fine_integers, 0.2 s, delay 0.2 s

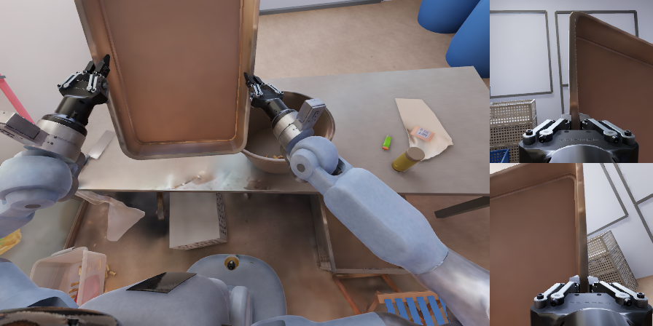R 609 -158 1001, 86 51 4, 48 -76 -44, 12. L 553 155 1121, 99 -14 8, -13 -99 -8, 12. Camera 155 -218 1380, 44 13 -89, 5 -99 -12
60880,-15835,100144,-17956,-719,-16478,1178,55349,15546,112078,20880,-2341,22763,1151

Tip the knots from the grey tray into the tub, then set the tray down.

60711,-14147,99627,-18638,-746,-16081,0,55932,17665,110934,21279,-2057,22095,0
